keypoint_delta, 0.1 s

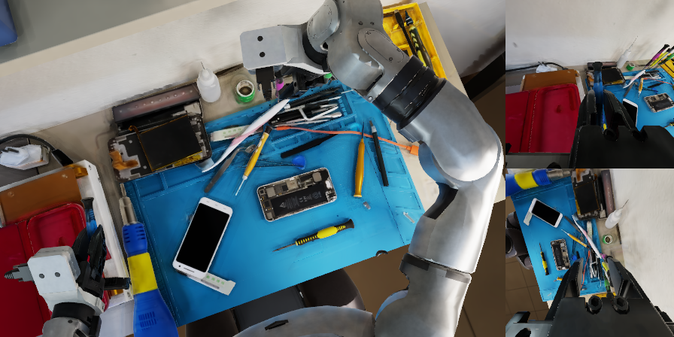R 38 678 237, -36 93 -8, -14 3 99, 36. L -216 714 36, 2 49 87, 99 -14 5, 12. Camera 867, 0 99 17, 100 0 0

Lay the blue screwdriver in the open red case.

R499499505507505503509503512 L491499499479512495502509494
